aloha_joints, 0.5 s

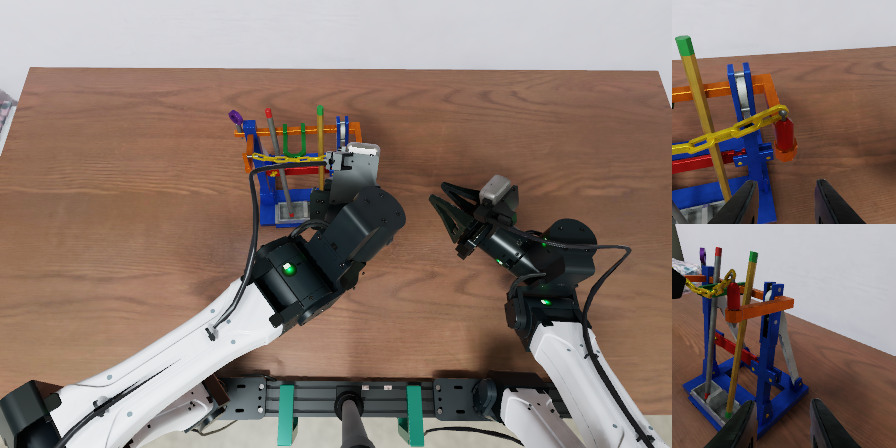R joints -2 61 22 33 -48 -5, 310 -140 236, 69 71 -8, 72 -70 0, 26. L joints -53 79 66 -23 -34 -26, 318 -2 274, 86 -18 -48, -17 -98 6, 28. Camera 60 34 796, 34 -1 -94, 0 -100 1
[-0.922, 1.375, 1.156, -0.396, -0.600, -0.453, 0.31, -0.042, 1.069, 0.377, 0.570, -0.843, -0.085, 0.29]

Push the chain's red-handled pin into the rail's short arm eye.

done
